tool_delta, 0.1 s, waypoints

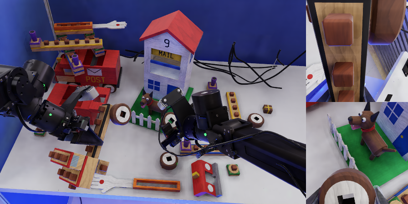R 70 588 467, -47 63 62, 74 -11 66, 51. L -121 516 353, 71 71 2, 62 -61 -49, 31. Camera 701, 2 73 68, 100 -3 0

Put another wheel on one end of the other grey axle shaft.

R515411472514524478458 L500501500499500500469
